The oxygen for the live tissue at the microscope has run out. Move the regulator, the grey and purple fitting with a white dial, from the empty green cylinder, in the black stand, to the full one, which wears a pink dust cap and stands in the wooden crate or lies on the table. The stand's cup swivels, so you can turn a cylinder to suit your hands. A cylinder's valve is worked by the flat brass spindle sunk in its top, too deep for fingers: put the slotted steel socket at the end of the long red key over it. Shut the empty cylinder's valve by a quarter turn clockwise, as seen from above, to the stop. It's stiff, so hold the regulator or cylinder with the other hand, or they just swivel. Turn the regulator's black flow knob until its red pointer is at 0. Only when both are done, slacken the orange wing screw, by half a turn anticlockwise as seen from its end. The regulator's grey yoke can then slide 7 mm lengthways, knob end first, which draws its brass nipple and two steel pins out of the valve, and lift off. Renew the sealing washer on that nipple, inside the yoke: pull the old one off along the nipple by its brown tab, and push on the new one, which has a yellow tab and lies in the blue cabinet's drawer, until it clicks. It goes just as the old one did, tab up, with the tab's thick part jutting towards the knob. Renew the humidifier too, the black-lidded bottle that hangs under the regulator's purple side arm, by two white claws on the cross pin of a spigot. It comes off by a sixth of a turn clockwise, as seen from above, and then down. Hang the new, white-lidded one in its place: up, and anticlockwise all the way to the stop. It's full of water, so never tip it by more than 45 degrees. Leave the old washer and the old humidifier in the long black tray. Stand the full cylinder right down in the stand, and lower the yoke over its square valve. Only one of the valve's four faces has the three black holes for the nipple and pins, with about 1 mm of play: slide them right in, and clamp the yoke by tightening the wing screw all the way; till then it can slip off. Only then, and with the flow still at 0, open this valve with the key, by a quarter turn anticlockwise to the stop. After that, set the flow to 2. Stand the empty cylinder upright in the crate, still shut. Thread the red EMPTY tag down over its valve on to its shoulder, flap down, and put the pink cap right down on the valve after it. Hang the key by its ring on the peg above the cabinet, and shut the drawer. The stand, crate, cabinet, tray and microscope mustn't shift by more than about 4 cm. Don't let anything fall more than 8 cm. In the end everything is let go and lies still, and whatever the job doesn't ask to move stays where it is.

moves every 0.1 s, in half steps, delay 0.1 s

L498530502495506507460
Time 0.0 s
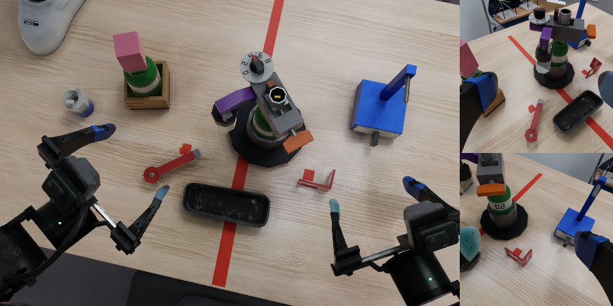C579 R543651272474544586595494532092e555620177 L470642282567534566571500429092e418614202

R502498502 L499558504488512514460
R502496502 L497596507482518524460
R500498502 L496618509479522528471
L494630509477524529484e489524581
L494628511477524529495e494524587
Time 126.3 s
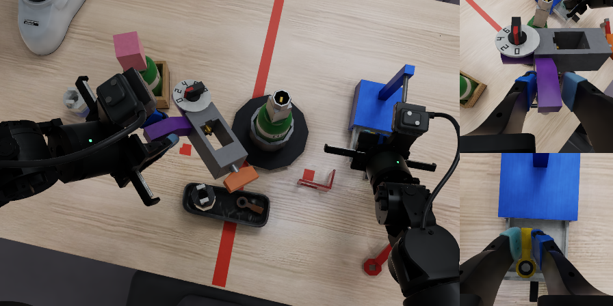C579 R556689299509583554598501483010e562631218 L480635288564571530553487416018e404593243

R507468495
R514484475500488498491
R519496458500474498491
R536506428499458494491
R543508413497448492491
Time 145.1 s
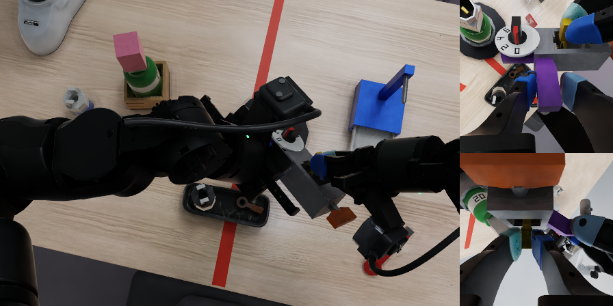C579 R523640278430567524429435473010e582604226 L511638278546589500556472422018e437614270

R499502504
R496504509
R492504510
R490504510
R492502512
R492504512
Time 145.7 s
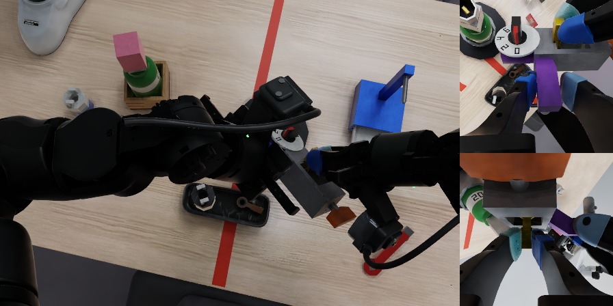C579 R521641280430567524429435473010e581605228 L511638278545589501556472422018e437614270

R495502507e500490510
R497502505e503488506
hold
hold
hold
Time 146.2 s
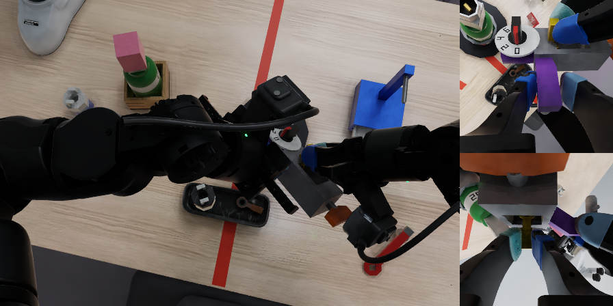C579 R520641281430567524429436473010e581604230 L511638278545589500557472423018e437614270

hold
R502498500
R502498498
R502498498500500500514
R502498498500498500514
R502498498500498500512
R500500498
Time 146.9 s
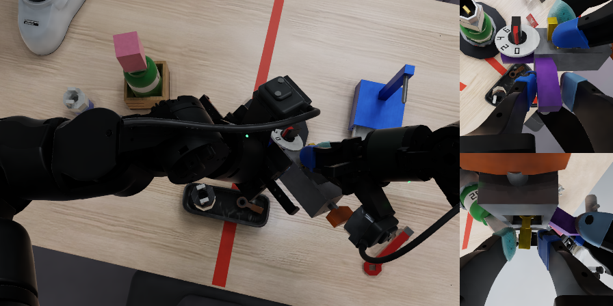C579 R521641281430567524429435473022e581604229 L511638278545589501556472422018e437614270

hold
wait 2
R509490496
R519482492
R527474493
R531470492
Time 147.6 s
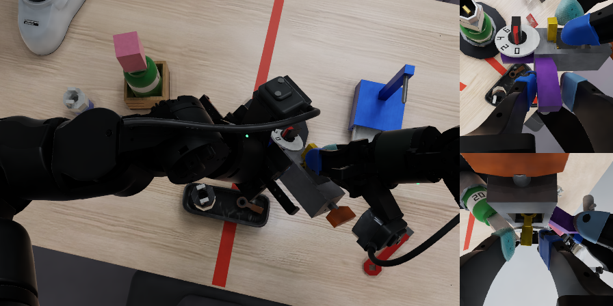C579 R523639280430567523429435473023e582603228 L511638278545589501556472422018e437614270

R528472495
R524478496
R512486498
R504492499e503486495
R498496500e502490500
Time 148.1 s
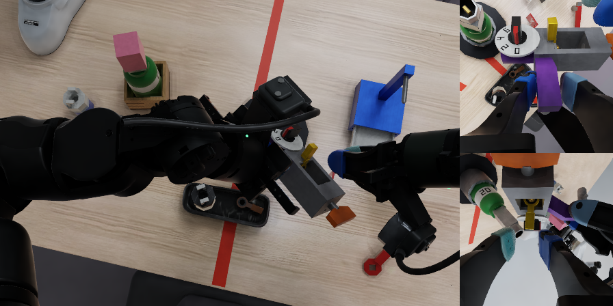C579 R528635278430567523429435473023e583600225 L511638278545589501556472422018e437614270

hold
R500496502
hold
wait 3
R500502502497512507500 L479522506509490496490
R502506502493522516500 L457542510519480494490
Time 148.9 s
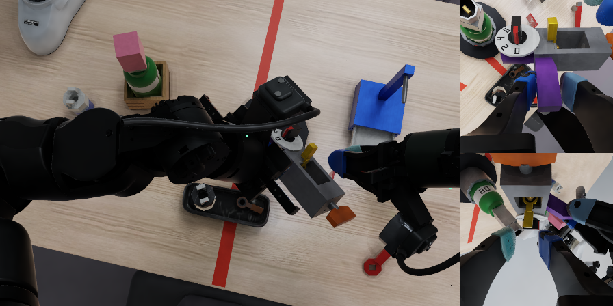C579 R528634279429566525429435473023e584598224 L511638279547588503557472422018e435614268

R508516499484534525500 L426574508528470495490
R511524496477542531500 L416586505533464492490
R515526495476546533500 L403596502531460494490
R518528497476548533500 L405594501531460494490
R517530495476548533500 L403596506533460494490e463508397
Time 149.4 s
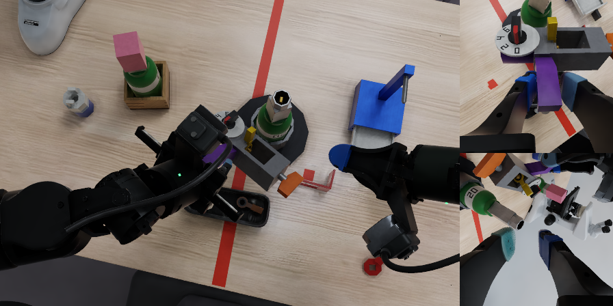C579 R528635280424551541445416502023e585598217 L493656283547578542577488437018e418617250

R515530493476546533500 L401598506533460494490e483518399
R515532491476544533500 L398600507533458494490
R510532490476544533500 L402600508535458493490
R508532490476544533500 L412592508531462494490
R508530488476542535500 L420586505526466497490
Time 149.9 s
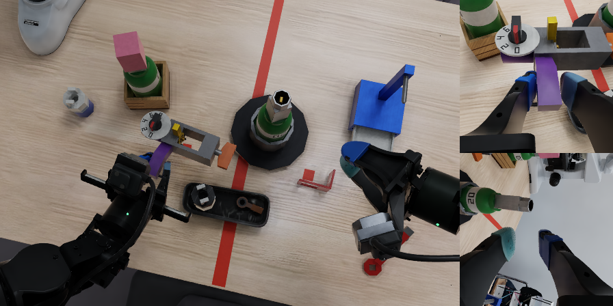C579 R531639282433536564481407532023e585597211 L468678287530554579594497466018e416622230

R508530488476542535500 L450570503516480499490e553542468
R508530488476542535500 L477562498506492501490e548536483
R506530489476542535500 L493542497
R504530489476542535500 L498528500
R504532489476542537500 L503508504504500501529
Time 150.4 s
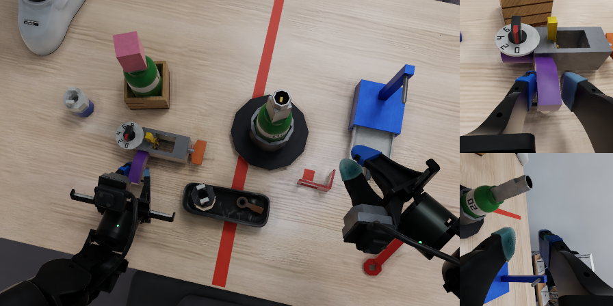C579 R535643282452530582526415546023e585597208 L459694288520546587598499478018e426630224

R504536489478542537500 L504502501502500500529
R510552490478542537500 L504500499500502500523
R513562492477542539500e484550491 L504500497500502500505
R521578492476542537500e477558486 L504502497
R527586491477544539500 L502502498
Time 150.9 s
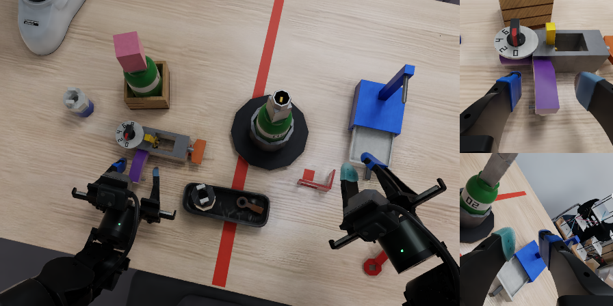C579 R540652283476532592567437539023e583604208 L460694288520544587598499478046e428631224

R524594487477544539500
R525586493480544536500
R524584496480544536500
R526582495480544536500
R526582495482544536500
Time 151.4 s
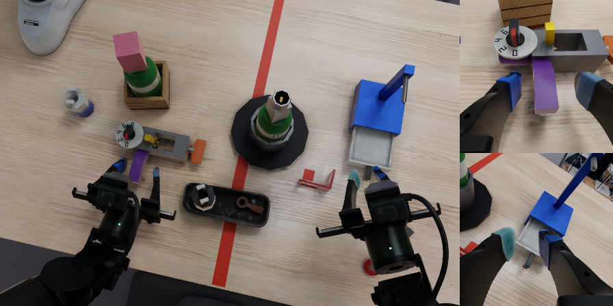C579 R548672282501545589594469515023e576617206 L460694288520544587598499478046e428631224

R526582495483544538500e448554485
R520572496484538533500e451548489
R515566491485534529500
R506552491488524521500
R505534495492516514500
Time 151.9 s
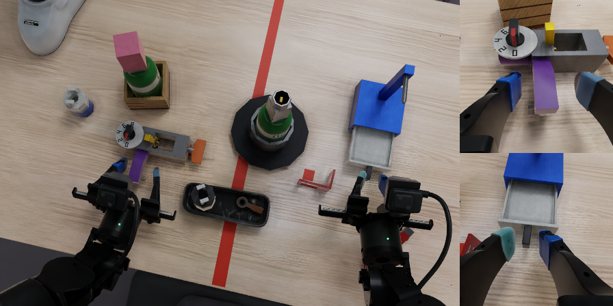C579 R556688282515558580599495485023e567627205 L460694288520544587598499478046e428631224

R500518498496508509500
R500508498
R498504498
R497504496
R497504496
R498504498
hold
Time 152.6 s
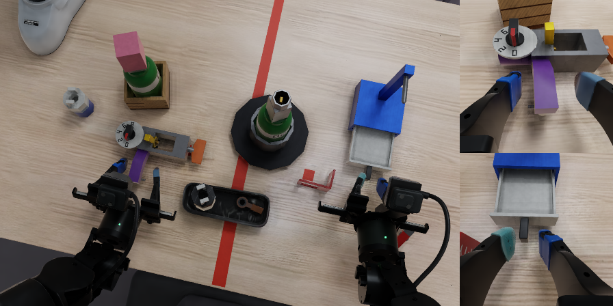C579 R556691282517561577598499480023e565629205 L460694288520544587598499478046e428631224

hold
hold
hold
L497490482
L494478467
L490470455
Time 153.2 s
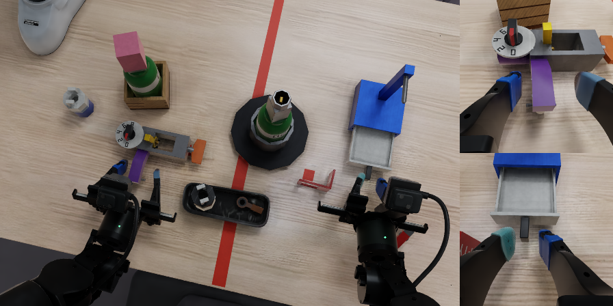C579 R556691282517561577598499479023e565629205 L460693286521544587597498478046e427630223

L487466454
L489472463
L491480475
L494488489
L495494497
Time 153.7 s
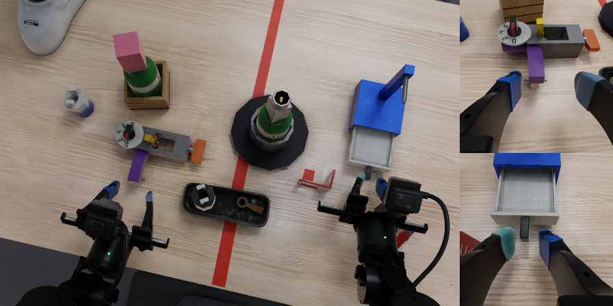C579 R556692282517561577598499479023e565629205 L458687277522545587597498477046e421625218

L494498501
L494498501
L494498501
L494498501
L496498501
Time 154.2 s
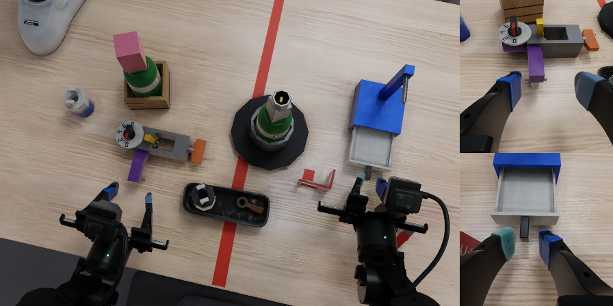C579 R556692282517561577598499479023e565629205 L458686277521544587597498477046e421625218

hold
hold
R499508508
R499514518
R498514523
R497506527
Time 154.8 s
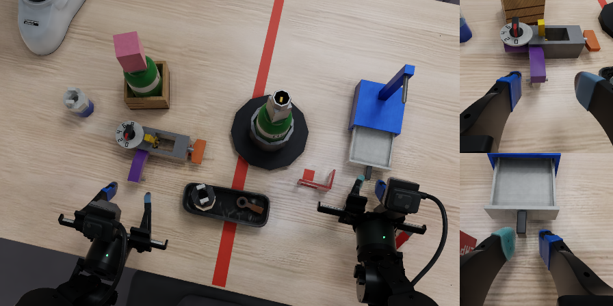C579 R556694282517563576598499478023e563630206 L458686277521544587597498477046e420625218

R500502533
R501498540
R505496552
R509494557
R509492559
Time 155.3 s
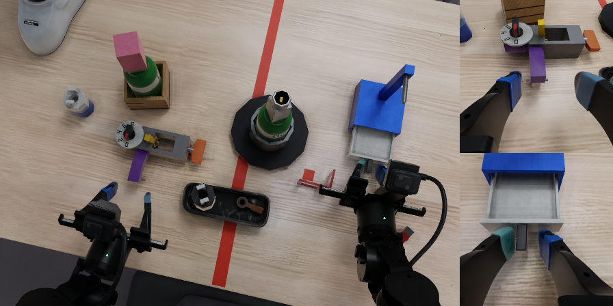C579 R558696289517563576598500478023e561632212 L458686277521544587597498477046e420625218

R507490558
R505492548
R503492540
R499492529
R498494525
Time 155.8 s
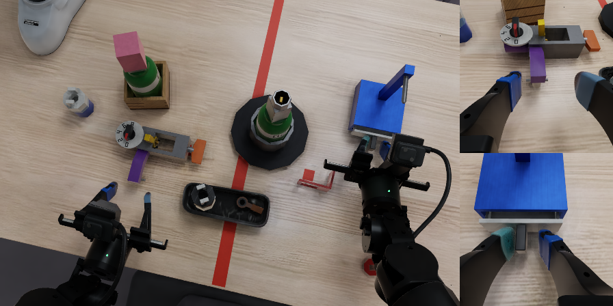C579 R560696299517563576598500478023e559633219 L458686277521544587597498477046e420625218

R497494505
R494494487
R489480476
R494468469
R497468472
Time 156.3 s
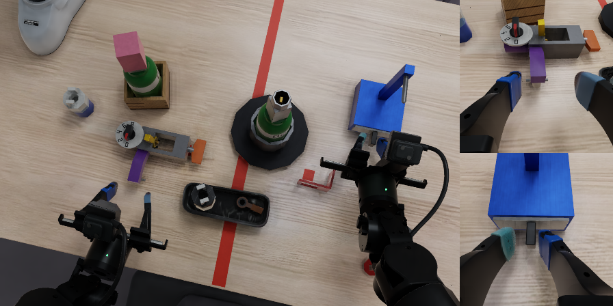C579 R557693298516561577598501479023e560633218 L458686277521544587597498477046e420625218

R502472475
R503484485
R505494493
R504498497
R502498500
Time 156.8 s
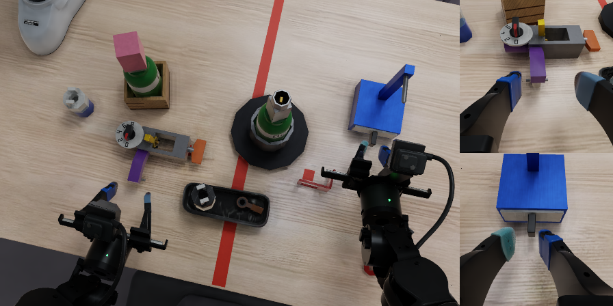C579 R557689295516562577598500480023e564630213 L458686277521544587597498477046e420625218

hold
hold
hold
hold
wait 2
R495498497493490497531
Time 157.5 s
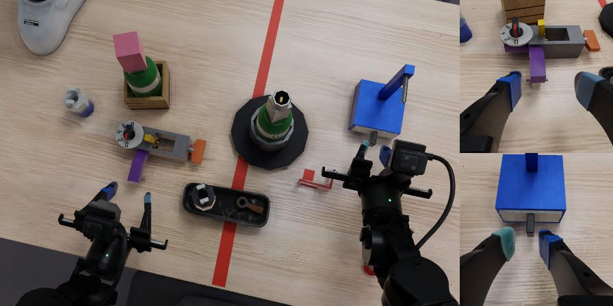C579 R557689295516562577598500480023e564630213 L458686277521544587597498477046e420625218

R489496494487480494531
R482492491477466488519
R478486490473456485500
R482480493472452483500
R484480493472452483500
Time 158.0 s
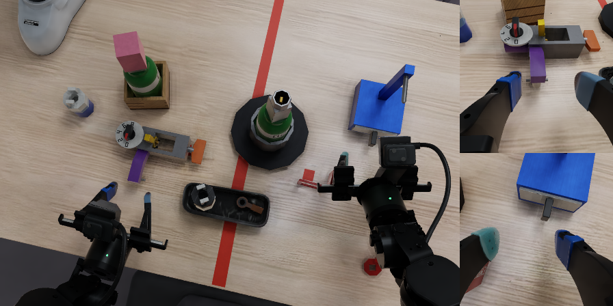C579 R552689290503576565600492505054e570625214 L458686277521544587597498477046e420625218

R484480493472452483500
R483480495472454483500
R483480497472454483500
R479478498472452483500
R479478498474452482500
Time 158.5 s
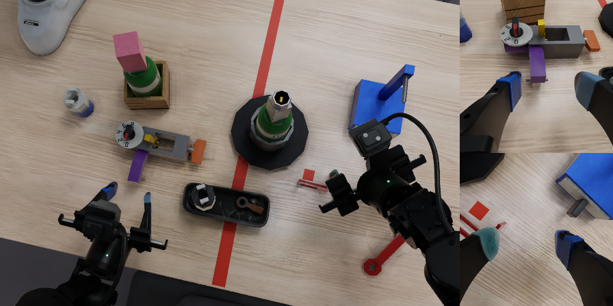C579 R547687285492592539587487548054e575618220 L458686277521544587597498477046e420625218

R478480500475454484500
R473482499473454487500
R471482499473454487500
R476484502477460488500
R478486504480466489500
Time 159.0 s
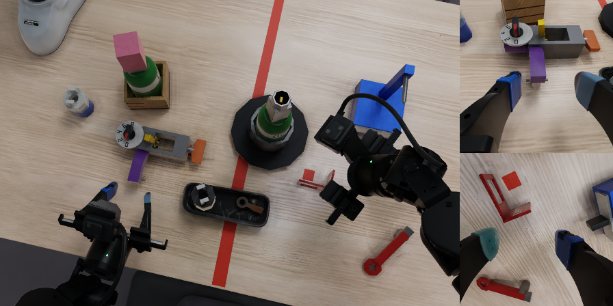C579 R542684281495599510558495581054e574616230 L458686277521544587597498477046e420625218

R483490505486476492500
R487492506491484496500
R492496503496492499500
R497498505
hold
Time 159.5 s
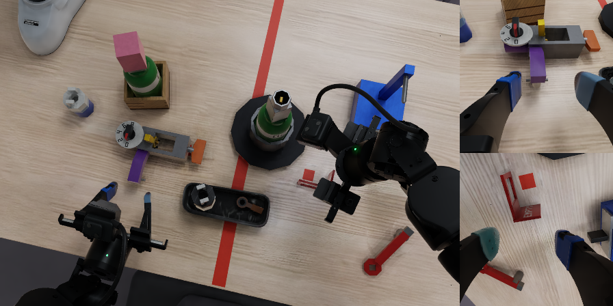C579 R539683281499600500546501589055e571616236 L458686277521544587597498477046e420625218

hold
R500514500506500509500
R500528498512500520500
R505544493510502521500
R510556488505504515500
R502550491501504508500
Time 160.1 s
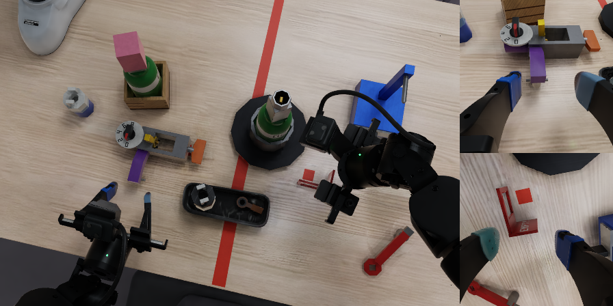C579 R539687283487599508545498589055e572618234 L458686277521544587597498477046e420625218

R499542492
R489522498498500502494
R493510497498498502494
R496504499498498502488
R500504498498500500488
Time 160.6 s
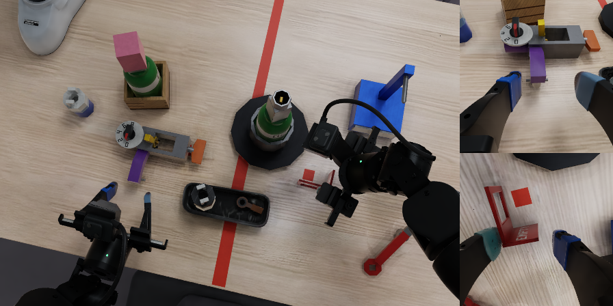C579 R539693282485598509547499588048e570620233 L458686277521544587597498477046e420625218

R498502498500500500488
R498502498500500500488
R500502498500500500488
R500502498500500500488
R498500498500500500494
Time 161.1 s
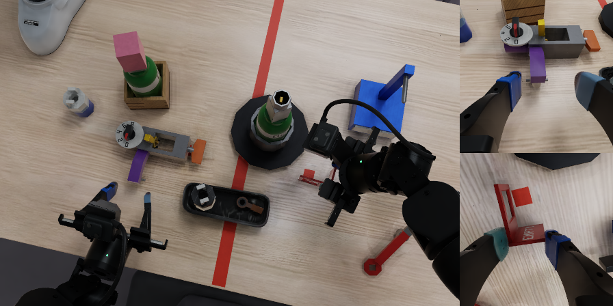C579 R539694282485598509547500588035e570620233 L458686277521544587597498477046e420625218

R500500498500500500494
R500502498500500500494
R500502498500500500504
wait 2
R500476498
R500450498
R491436506503514518500
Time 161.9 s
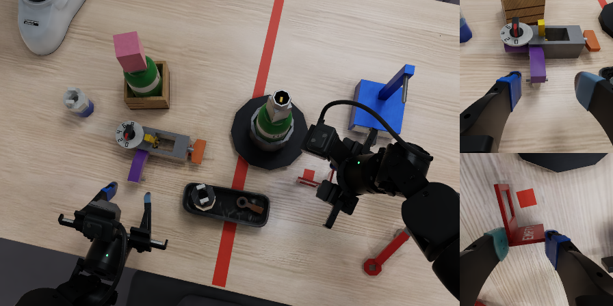C579 R538692280484599507546501589035e570620233 L458686277521544587597498477046e420625218

R490438512506530531500
R488448512505540538500
R483460505504540542500
R480466504504542544500
R480466502502542544500
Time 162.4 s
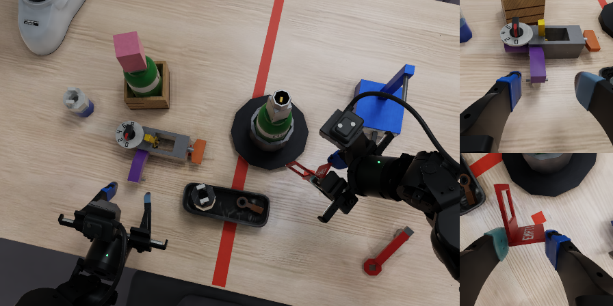C579 R532679282459589518567516573035e575617226 L458686277521544587597498477046e420625218

R480466500502540544500
R478466502504540544500
R478466500502542544500e507494470
R475466498502542544500e505498471
R477468498502538544500
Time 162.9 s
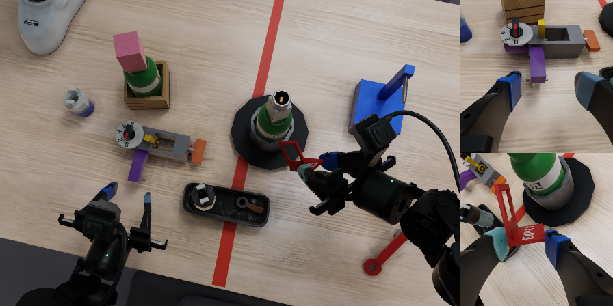C579 R526671284438567541577544546035e577617217 L458686277521544587597498477046e420625218

R475468498502538546500
R476466502502542544500
R472464501502540546500
R470464502503540548500
R470464503503540548500e460540459
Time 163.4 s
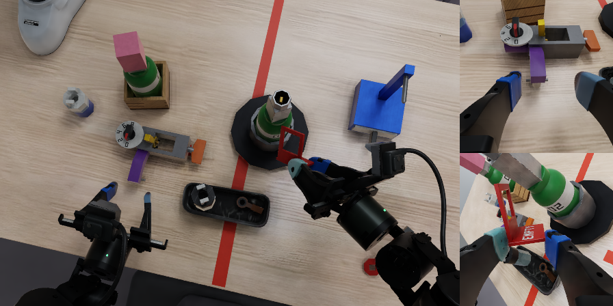C579 R522663284437541565567571520035e574620210 L458686277521544587597498477046e420625218

R470462503505540548500e449546455
R470464502503544550500
R467468506501542551500
R469462518504542552500
R469458540505542552500e397556482
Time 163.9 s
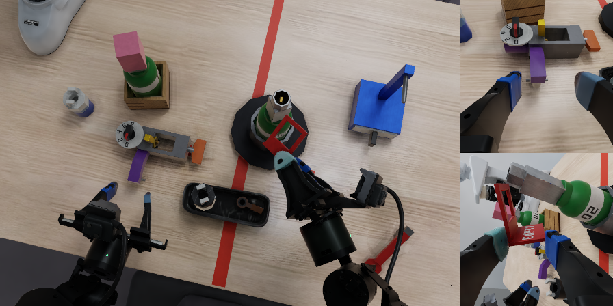C579 R515656285453517587539592503035e563629202 L458686277521544587597498477046e420625218

R468458559505542550500e377558494
R472466566504540546500
R474470566505536540500
R485488550505524526500
R494500536505512515500e438510516
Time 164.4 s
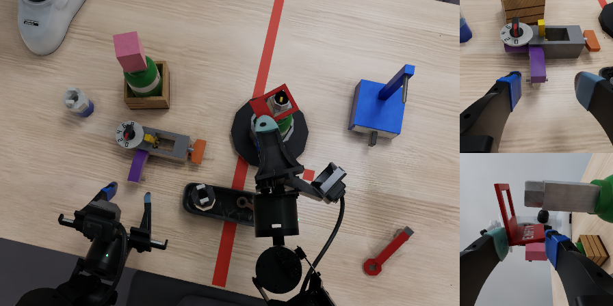C579 R508650296479504598505600497035e541639202 L458686277521544587597498477046e420625218

R503504518503506508500e460504503
R506500509503506506500
hold
R503496504
R503494504
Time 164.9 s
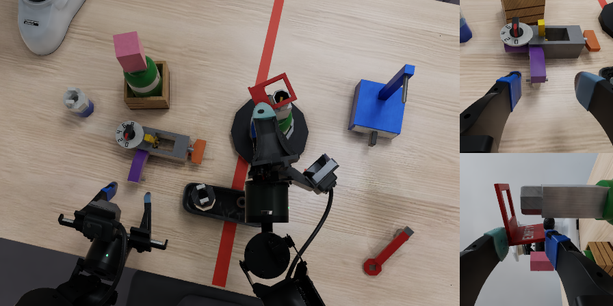C579 R507651299483501598500600499035e534640204 L458686277521544587597498477046e420625218

R503494504
R503496504
R503498504
R502498502
R502498502
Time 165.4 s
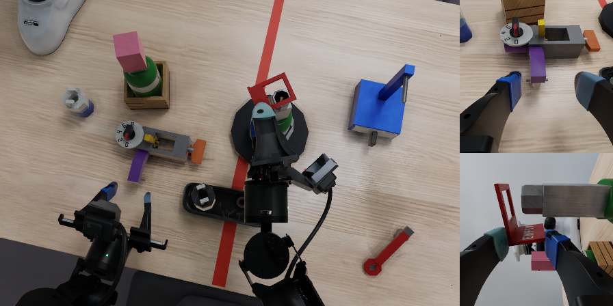C579 R507651299483500598500600500035e533640204 L458686277521544587597498477046e420625218

hold
R504490499497504507500
R506482499492506514500
R504492497494504511500
R501512496497502507500
R500516498e482498493
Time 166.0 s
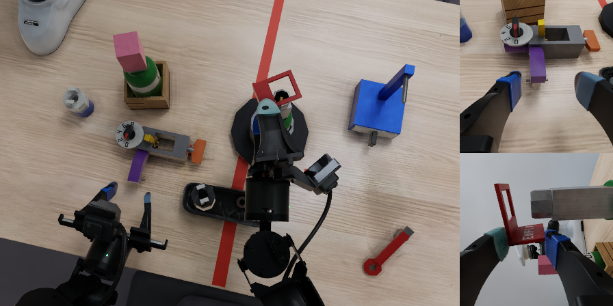C579 R508649299486501599494600498035e532640203 L458686277521544587597498477046e420625218

R500512498e482498493
R498504498
R495504497
R498504498
R498504498
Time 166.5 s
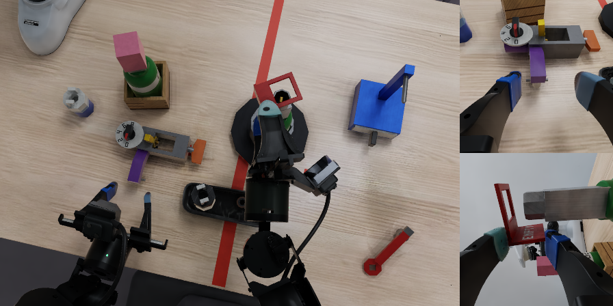C579 R509650299486502599493600497035e530640203 L458686277521544587597498477046e420625218

hold
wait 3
R501508496502504500500
R504516491502508500500
R503514493
R502506498
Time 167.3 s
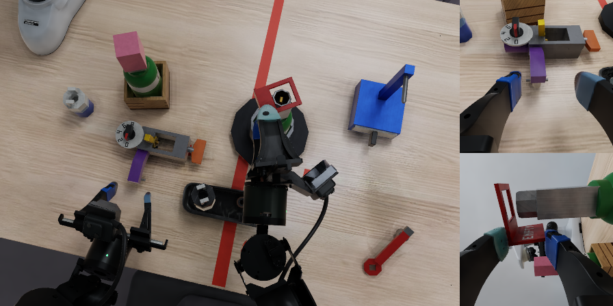C579 R509652298488501599493600498035e529640202 L458686277521544587597498477046e420625218

hold
hold
R502504500
R502510500
R502514502
R503512504
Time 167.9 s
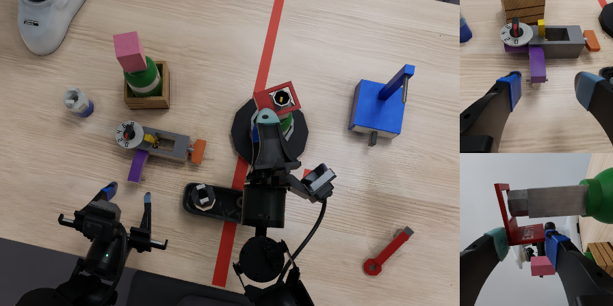C579 R509654298489501599493600498035e529640202 L458686277521544587597498477046e420625218

R502516502
R504516501
R503512504
R505512503
R505510503
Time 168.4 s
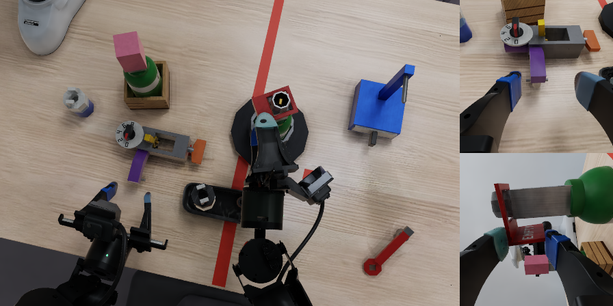C579 R508657297488502599493600497035e529640203 L458686277521544587597498477046e420625218

R505510503
R503512504
R504516501
R504518501
R504518501
